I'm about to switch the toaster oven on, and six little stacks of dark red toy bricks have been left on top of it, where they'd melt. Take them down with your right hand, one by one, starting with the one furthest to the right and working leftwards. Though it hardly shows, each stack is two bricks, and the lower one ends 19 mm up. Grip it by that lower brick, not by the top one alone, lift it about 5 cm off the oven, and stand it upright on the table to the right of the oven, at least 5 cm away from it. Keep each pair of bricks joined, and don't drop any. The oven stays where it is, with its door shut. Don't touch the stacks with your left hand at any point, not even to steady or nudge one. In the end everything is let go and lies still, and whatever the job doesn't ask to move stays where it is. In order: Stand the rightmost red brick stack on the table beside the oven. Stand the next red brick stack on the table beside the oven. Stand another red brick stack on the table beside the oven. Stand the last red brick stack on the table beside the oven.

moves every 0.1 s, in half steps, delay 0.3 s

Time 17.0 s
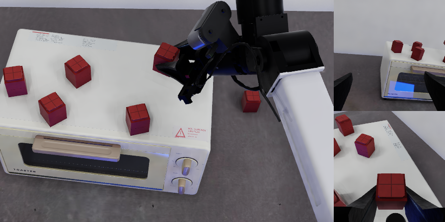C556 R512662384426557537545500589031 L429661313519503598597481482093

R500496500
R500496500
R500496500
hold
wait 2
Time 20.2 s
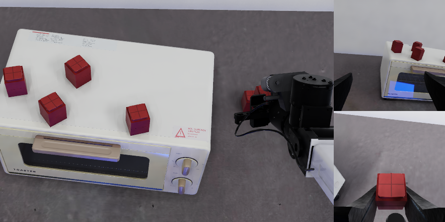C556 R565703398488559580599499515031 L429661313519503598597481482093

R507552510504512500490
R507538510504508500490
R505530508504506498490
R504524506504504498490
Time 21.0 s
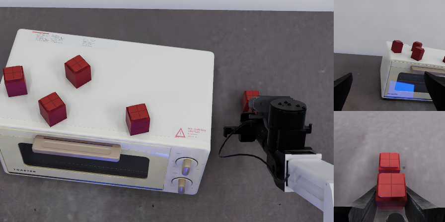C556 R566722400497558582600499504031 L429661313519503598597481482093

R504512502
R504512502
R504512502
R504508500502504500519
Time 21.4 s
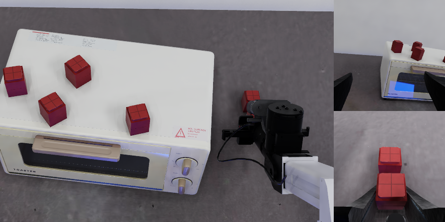C556 R566725401497558582600499504031 L429661313519503598597481482093

R504502500502504500519
R502502500500504500516
hold
R504502500
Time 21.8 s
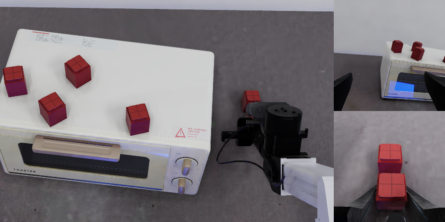C556 R566726401497557582600499504046 L429661313519503598597481482093

hold
hold
hold
hold
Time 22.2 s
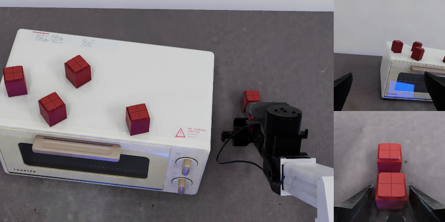C556 R567726401498557582600499503048 L429661313519503598597481482093

hold
hold
R501456486
R502412472
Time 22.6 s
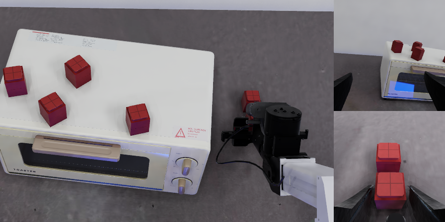C556 R567726401499558582600499502048 L429661313519503598597481482093

R498380464
R494382462500498498500
R487400453494496498500
R479402449492492497500
R465402448492490499500
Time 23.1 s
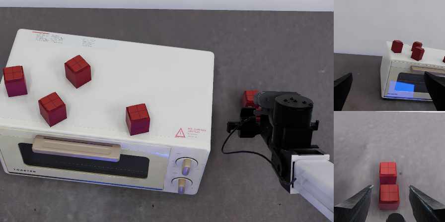C556 R566707396498556583600499502048 L429661313519503598597481482093

R455402447492488499500
R440414444490488499500
R434422442490488497500
R439440448492490497500
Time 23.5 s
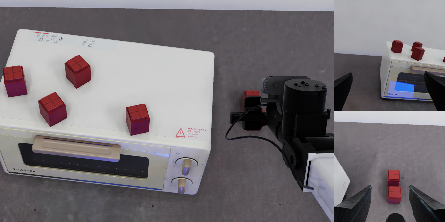C556 R561687388495558581600499507048 L429661313519503598597481482093

R451456457492492497500
R454466461494494500500
R450466463494494500500
R446466464496494500500
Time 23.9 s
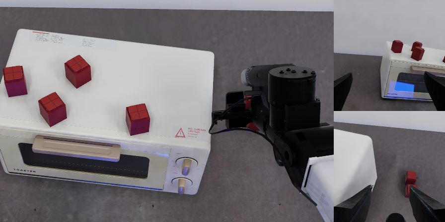C556 R548675379489562578599498515048 L429661313519503598597481482093

R444470464496494500500
R444474464496494500500
R444474466496496500500
R442478466496496500500
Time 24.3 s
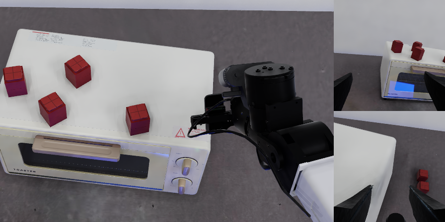C556 R537670373485564575598498520048 L429661313519503598597481482093

R442482468496496498500
R442488468
R442490470496498498500
R446492472498498500500
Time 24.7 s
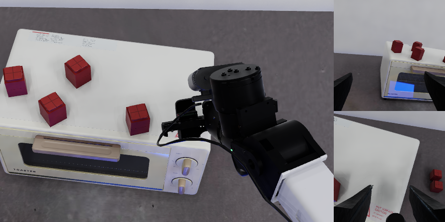C556 R525666367482565574597499525048 L429661313519503598597481482093

R455494477498498500500
R465494482
R483494489
R487496491
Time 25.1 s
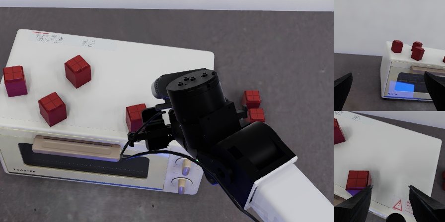C556 R514664362481567572596498527048 L429661313519503598597481482093

R487496491
R483496491498500500500
R487498491
R490498493
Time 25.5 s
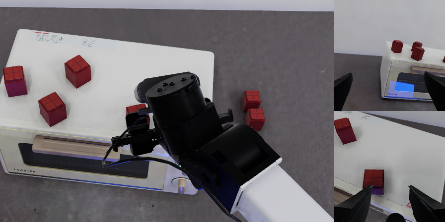C556 R509664360481567572596498527048 L429661313519503598597481482093

R489498491
R490496493
R492496493
R498496496
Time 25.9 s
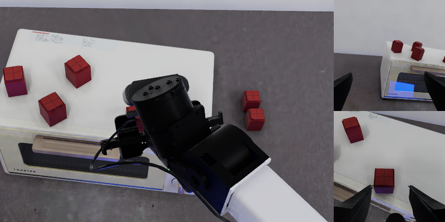C556 R506664359480567571596499528048 L429661313519503598597481482093

R502496498
R502496500
R502496498
R504498498
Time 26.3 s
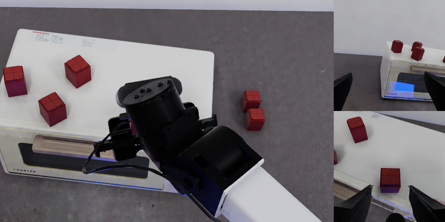C556 R505664358480567571596499527048 L429661313519503598597481482093

R504496498
R504496498
R502496498
hold
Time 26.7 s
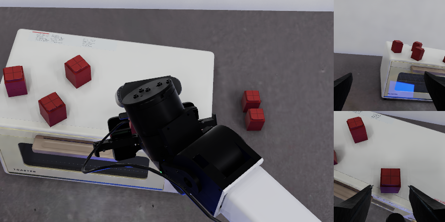C556 R505664358481567571596499527048 L429661313519503598597481482093

hold
hold
R495518512
R490536525
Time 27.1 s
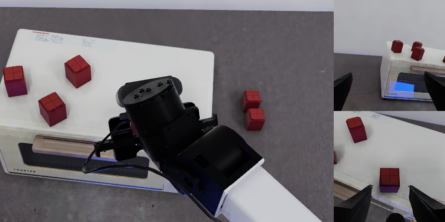C556 R505664358481567571596498527048 L429661313519503598597481482093

R488552533
R488558533
R488544527
R490534523
R493520514500496500460
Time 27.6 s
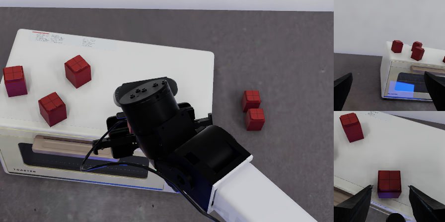C556 R504671362482567572597498526048 L429661313519503598597481482093

R496512506500496500460
R498508502500498500466
R498508500500498500471
R498508500498498500471
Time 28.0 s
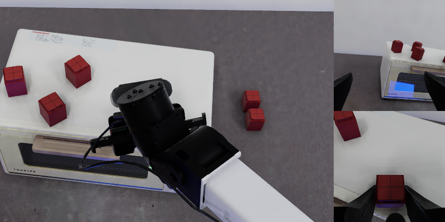C556 R503674365482567572596498526031 L429661313519503598597481482093

R498508500498498498471
R500482500
R500454500
R500432500
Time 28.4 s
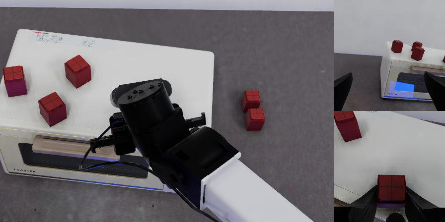C556 R503674365481566572596498527031 L429661313519503598597481482093

R500430498
R502464496
R500490496
R498504498
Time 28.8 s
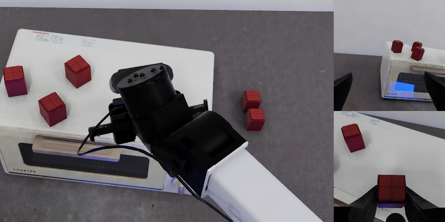C556 R503663366481566572596498527031 L429661313519503598597481482093

hold
R498496500
R498496500
R498496502
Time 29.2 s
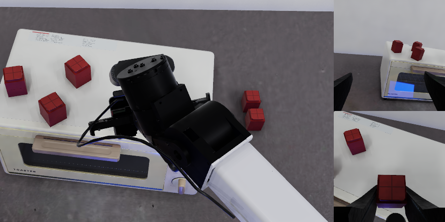C556 R503663365481568571596498527031 L429661313519503598597481482093

hold
hold
hold
hold
R526502508
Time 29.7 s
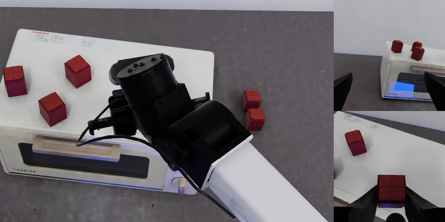C556 R503662365481567571596498528031 L429661313519503598597481482093

R551502513
R571500519500502502490
R571498521502504502490
R565502518
R565506518502502500490
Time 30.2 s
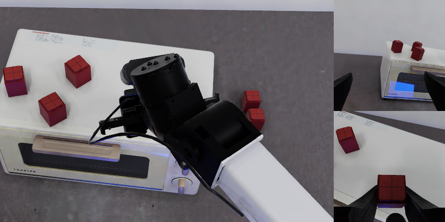C556 R511663368483568571597498526031 L429661313519503598597481482093

R565506518502504500490
R565508520502504500490
R563512520502504502490
R563514520502504502490
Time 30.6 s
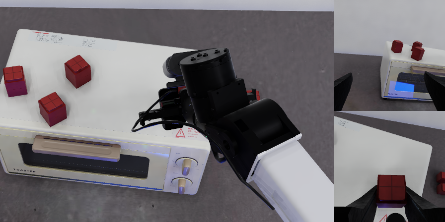C556 R523665371485568572597498523031 L429661313519503598597481482093

R561516518502504502490
R561518518502504500490
R559522520502504500490
R557524520502506500490
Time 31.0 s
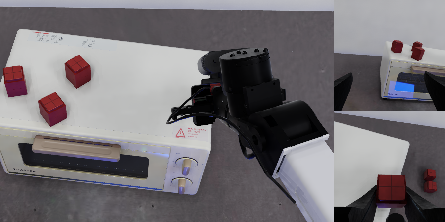C556 R536668375487568572598498519031 L429661313519503598597481482093

R555528520
R553534519502504502490
R551542519500506502490
R547546521
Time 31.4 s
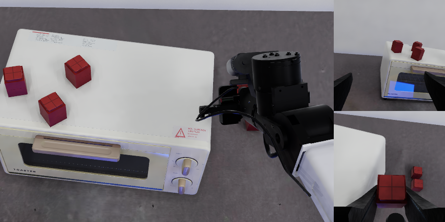C556 R547674379491568573599498515031 L429661313519503598597481482093

R543550521502504500490
R539552519502504500490
R533554518502506500490
R531554518
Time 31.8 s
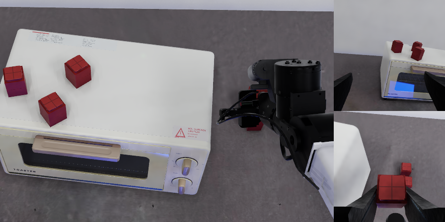C556 R557683382493568573599498511031 L429661313519503598597481482093

R527558518502504502490
R523560516502504502490
R519564515502506500490
R515564515
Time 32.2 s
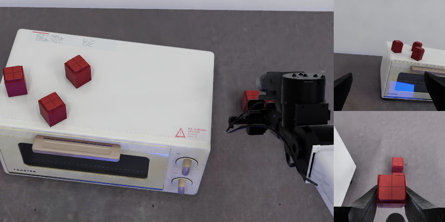C556 R563694385496568573600498507031 L429661313519503598597481482093

R515564515504504500490
R513564513504506502490
R509560511
R507554510
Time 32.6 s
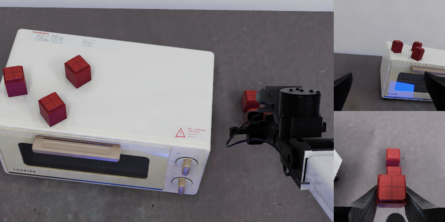C556 R565707387497568573600498505031 L429661313519503598597481482093

R503540508
R504532506
R504528504
R504526502
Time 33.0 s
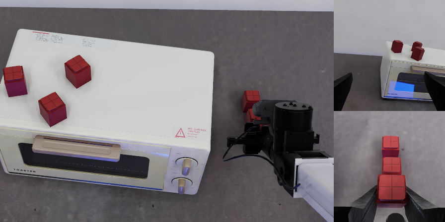C556 R566718389498568574600499504031 L429661313519503598597481482093

R504522502
R504518502
R504518500
R504516500
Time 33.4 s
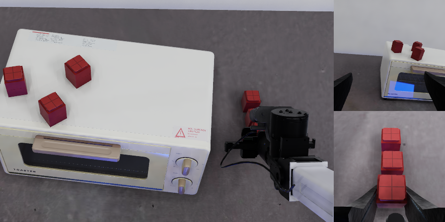C556 R566722390498567574600499504031 L429661313519503598597481482093

R504516500
R504514500
R504510498500502500519
R504506498500502500519
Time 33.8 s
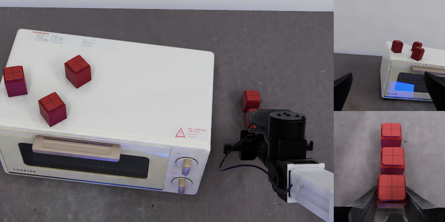C556 R566725390498567574600499504031 L429661313519503598597481482093

R504504498500502500516
R502504498
R502506496
R502506496
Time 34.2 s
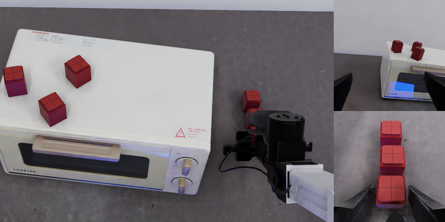C556 R566726390499567574600499503048 L429661313519503598597481482093

R502504498
hold
hold
hold
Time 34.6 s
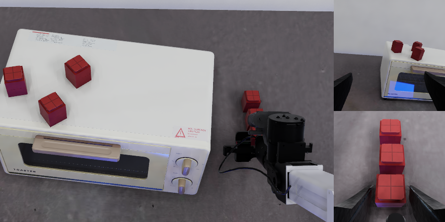C556 R567726390499567574600499503048 L429661313519503598597481482093

hold
R502454500
R500408500
R496370502502496500500
R494370500502494500500
R483386491500488502500
R471388490502482502500
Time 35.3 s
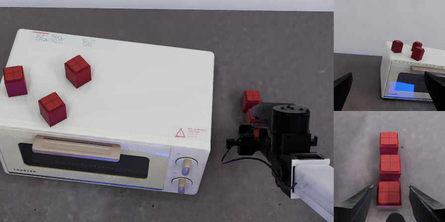C556 R567712391499566575600499503048 L429661313519503598597481482093

R453388489504476502500
R439390490506474502500
R421404487506470504500
R411412486508470505500
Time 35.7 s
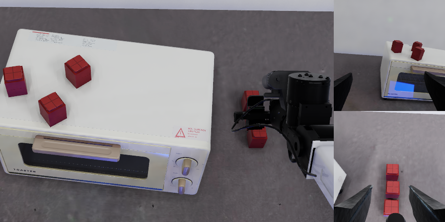C556 R563690391492564577599500510048 L429661313519503598597481482093

R415432484508472505500
R425446487506476502500
R433460488506480502500
R431464489506480502500
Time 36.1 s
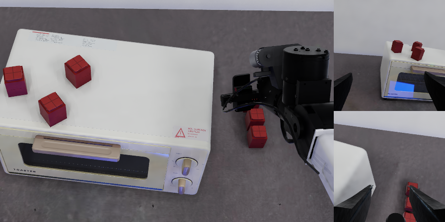C556 R548674389478559578596501527048 L429661313519503598597481482093

R427470489506478502500
R424468491508478503500
R425476489508480503500
R425478489508480503500
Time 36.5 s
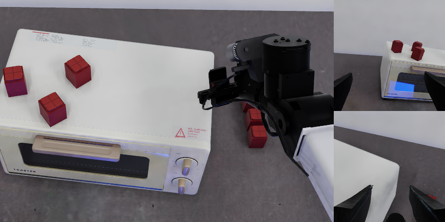C556 R536667388468556577593502538048 L429661313519503598597481482093

R424478491508480505500
R422480493508480505500
R422484491508480503500
R422484491508482503500
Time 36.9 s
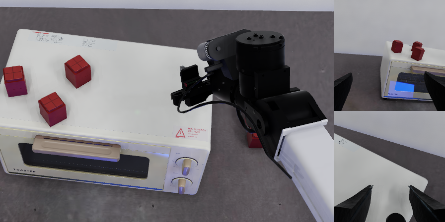C556 R522664386459552575588502548048 L429661313519503598597481482093

R422486491508482503500
R422488491508482503500
R424492491508484503500
R424492491506486502500
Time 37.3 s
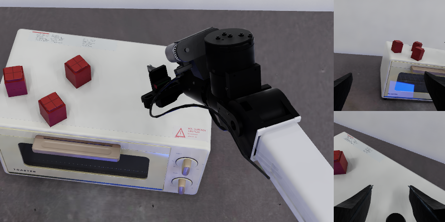C556 R508663385450549572582501557048 L429661313519503598597481482093

R452490495504490502500
R458492495504492500500
R458494495504494500500
R452498493504492500500
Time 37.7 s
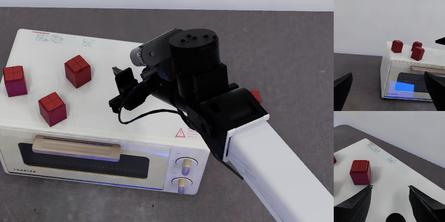C556 R495662383443546568577501564048 L429661313519503598597481482093

R468498494504494500500
R478494499
R478492499
R474494496
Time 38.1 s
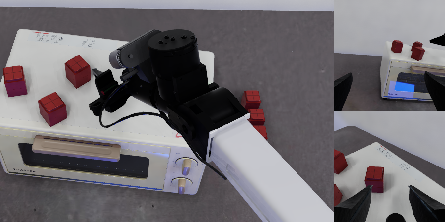C556 R489663382441545567575500566048 L429661313519503598597481482093

R478496497502498502500
R482496497
R480496499
R480496497500496500500
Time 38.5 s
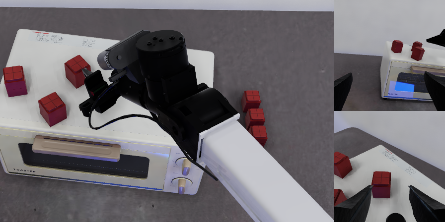C556 R485662382441544567575499567048 L429661313519503598597481482093

R482496497
R490498497
R492500495
R496498496
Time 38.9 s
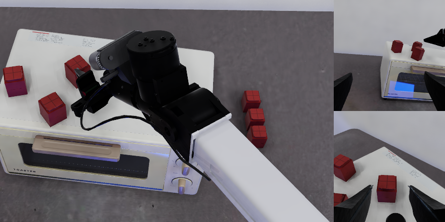C556 R483662382440544567574499567048 L429661313519503598597481482093

R496498496
R496498496
R496498496
R496498496
R496496498
R498496498
hold
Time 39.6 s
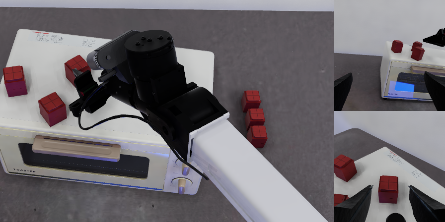C556 R482663382440544566574499567048 L429661313519503598597481482093

hold
hold
R491524507
R485544513
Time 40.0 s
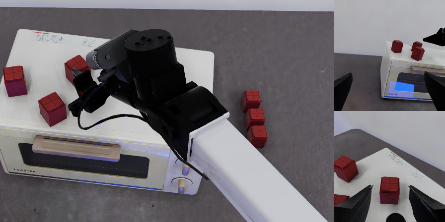C556 R482662382439544566574499568048 L429661313519503598597481482093

R481560521
R478560525
R483542521
R487530517
R493512512504500502460
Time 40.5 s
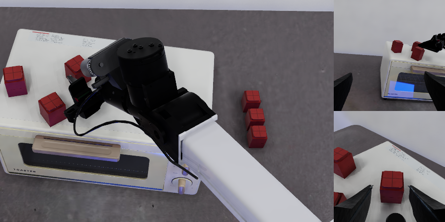C556 R478671385439545565573500568048 L429661313519503598597481482093

R497504508502500502460
R500498504502500500466
R502500504502502500471
R502500504500502500471
